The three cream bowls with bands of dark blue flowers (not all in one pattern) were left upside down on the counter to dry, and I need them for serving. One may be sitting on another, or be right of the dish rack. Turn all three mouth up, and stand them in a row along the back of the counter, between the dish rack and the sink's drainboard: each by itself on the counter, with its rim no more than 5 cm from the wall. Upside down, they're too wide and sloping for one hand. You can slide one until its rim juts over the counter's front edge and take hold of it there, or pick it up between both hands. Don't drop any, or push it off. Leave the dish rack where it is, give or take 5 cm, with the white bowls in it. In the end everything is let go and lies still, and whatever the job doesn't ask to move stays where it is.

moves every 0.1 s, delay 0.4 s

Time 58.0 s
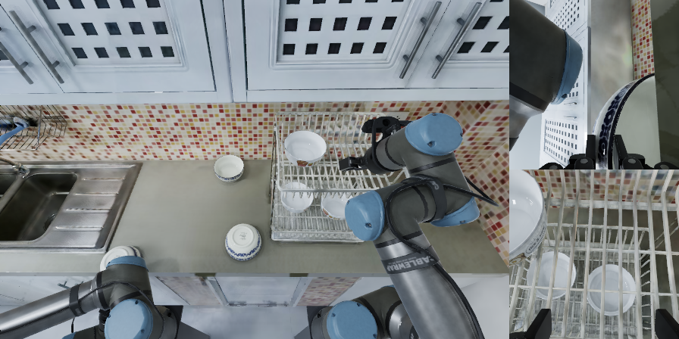C552 R576643363498587549600501502088 L364739310532420551502554584018

L499483499500500500487
L499488499500500500488
L499488499500500500489
L500486500501500499490
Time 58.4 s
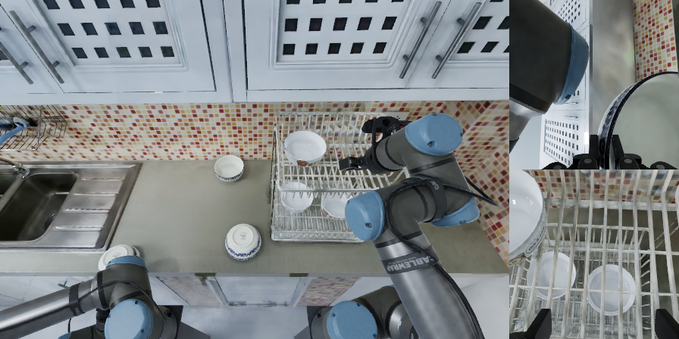C552 R576643363498587549600501502088 L364733311532420551502555584013

L500482500501500499490
L500483500
L500483499500501500492
L500482499500501500492
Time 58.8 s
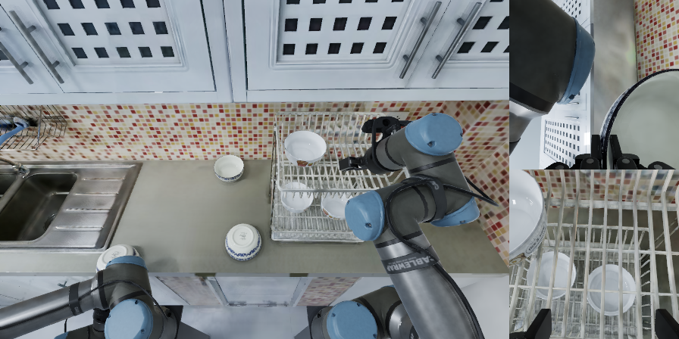C552 R576643363498587549600501502088 L364728311532421552501555583010

L500482499500501500492
L500487499
L500493499
L500498499
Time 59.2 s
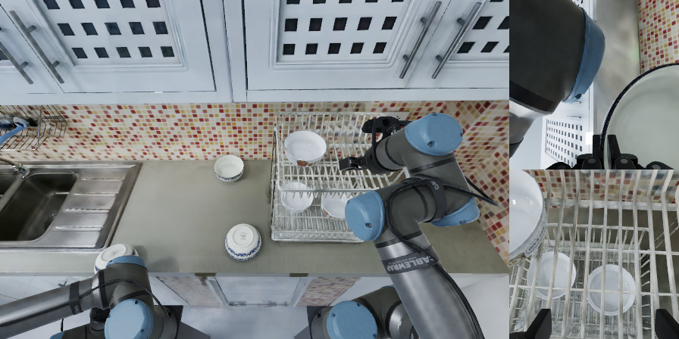C552 R576643363498587549600501502088 L364723311532421552501555583008

hold
hold
hold
hold
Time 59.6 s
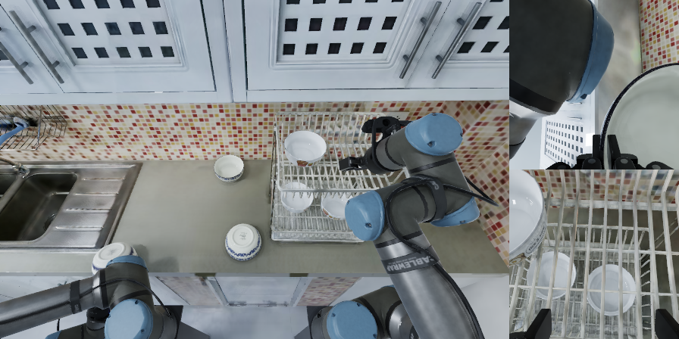C552 R576643363498587549600501502088 L364719311533421552502555583008

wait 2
L501499501
L502498502499500504492
L505496504498501509492
L508494506496501515492
L512492508495502519492
L514491510495502523492
L516491511495503527492
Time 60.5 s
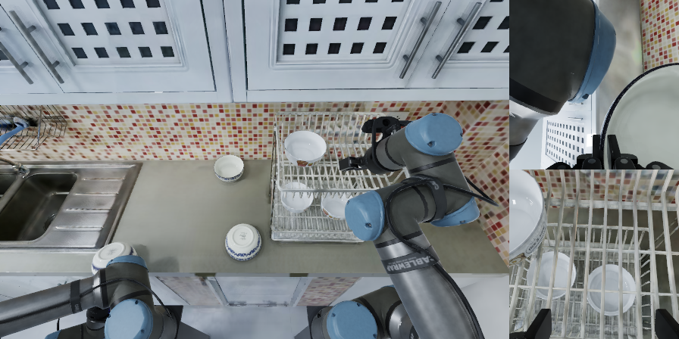C552 R576643363498587549600501502088 L364718311534422552501555583008

L518492511495504531492
L519493511495505534492
L520494511497506536492
L520495510498507537492
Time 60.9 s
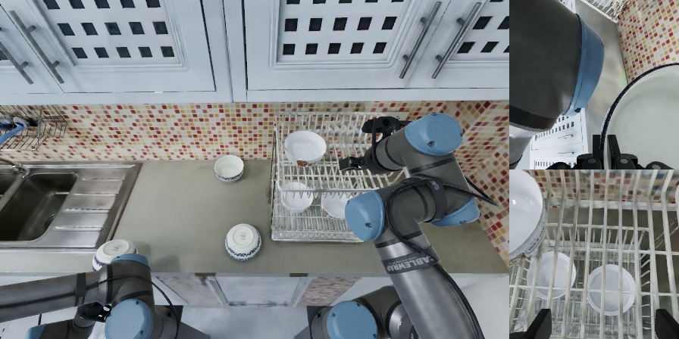C552 R576643363498587549600501502088 L368715314553436555488559580008

L520496509499508538492
L519497509500509539492
L518498508502510540492
L516499507503511539492
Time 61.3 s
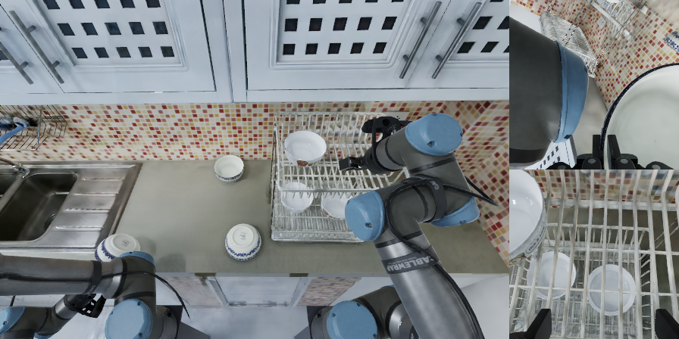C552 R576643363498587549600501502088 L375713318578468554469555578008

L514499506504512538492
L512498506505512537492
L510497506505512535492
L508497505505512533492
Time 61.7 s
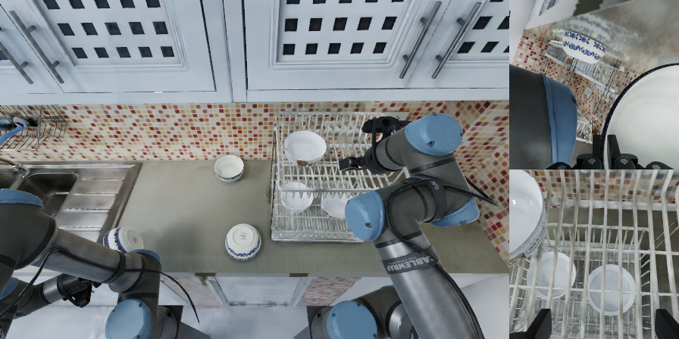C552 R576643363498587549600501502088 L382712321589511544455535582008

L507497504505512529492
L505496504505511526492
L504496504505509522492
L503496503504507518492
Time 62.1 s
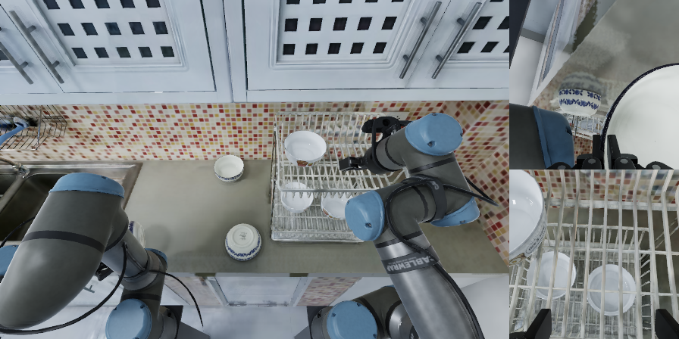C552 R576643363498587549600501502088 L386711323581550532458510590008

L502497502503505513492
L501498501501503508492
L500500501501502504492
hold
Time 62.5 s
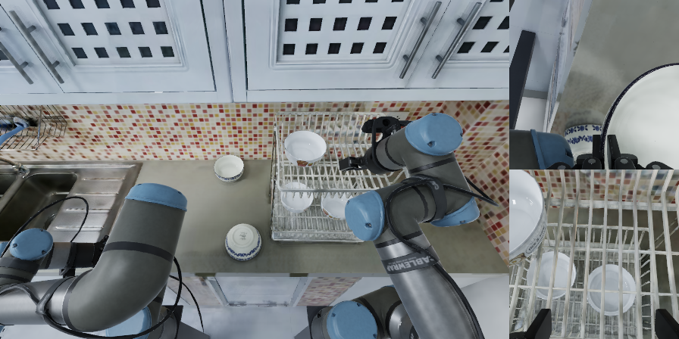C552 R576643363498587549600501502088 L388709325565572526470494595008

hold
hold
hold
L498501501500501501492
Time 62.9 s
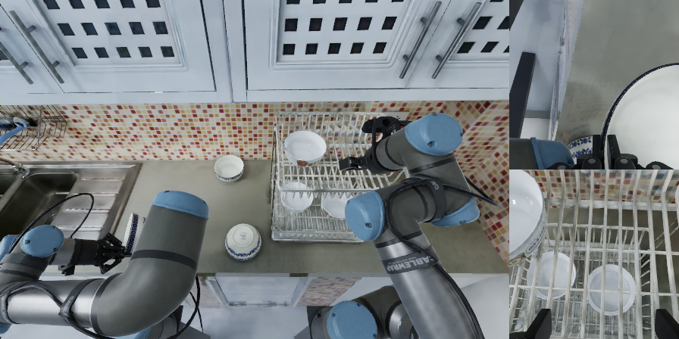C552 R576643363498587549600501502088 L389709325559577524474489596008

L493502503500504503492
L485504507499508506492
L477507512499512510492
L470509519500516513492
L466511529501519515492
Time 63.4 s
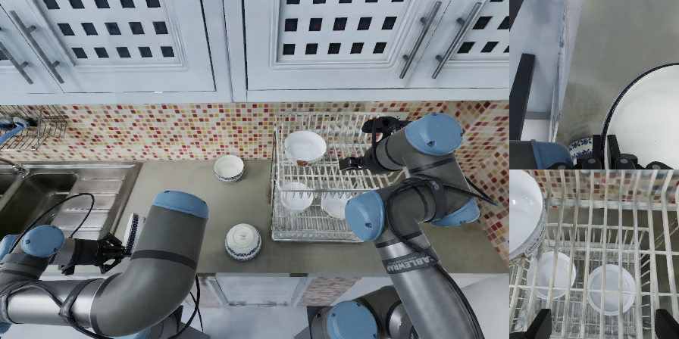C552 R576643363498587549600501502088 L388709325558578524476489596008

L463512541501522517492
L465514555502524519492
L469515569504526520492
L477516583507527520492
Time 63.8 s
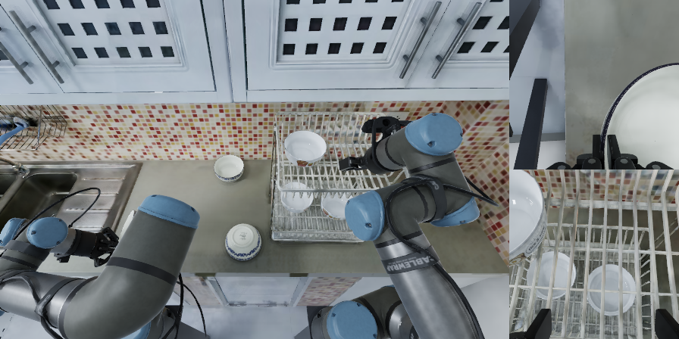C552 R576643363498587549600501502088 L380712330551585514493487599008

L488516594509527520492
L502516602510526519492
L518516607512526518492
L533515606513524517492
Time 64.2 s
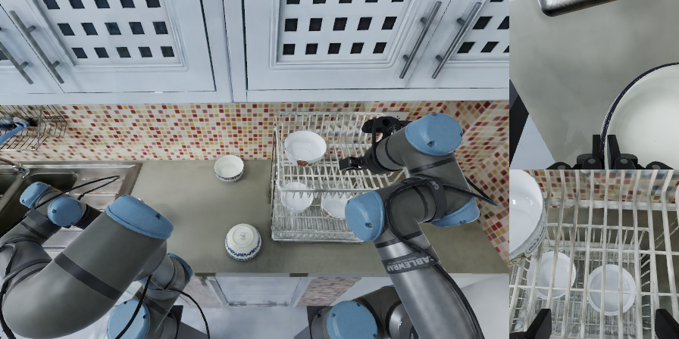C552 R576643363498587549600501502088 L368716347534594505522487597008

L546514601514523515492
L555513593513521513492
L561512582513519511492
L561511568512516509492
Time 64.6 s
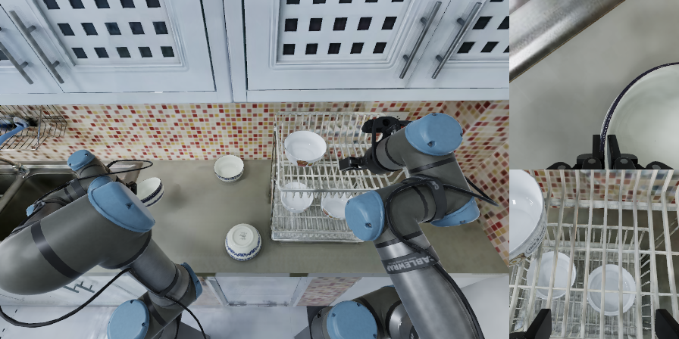C552 R576643363498587549600501502088 L368723389510599510560486578008

L555509552510513506492
L543506537507510504492
L527503522505506502492
L512501510503502501492
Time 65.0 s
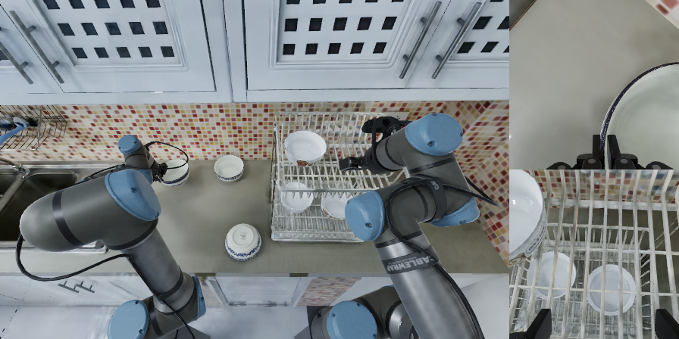C552 R576643363498587549600501502088 L388728422498597526581486557008

L502500503
hold
hold
hold
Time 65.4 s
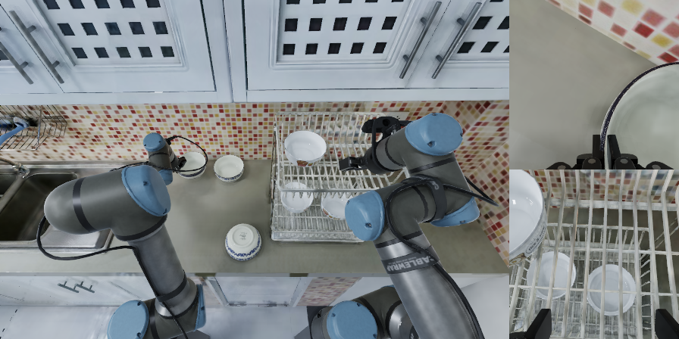C552 R576643363498587549600501502088 L402730435497594534588486546008

L499506501499500500492
L499512500
L499516500
L499515500499500500492
L500511500
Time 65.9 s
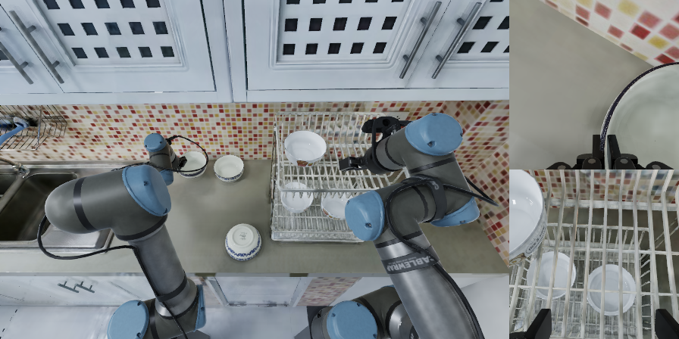C552 R576643363498587549600501502088 L402730436497594535587486546008

L499507500
L500503500
L500503500
L500501500500500500520
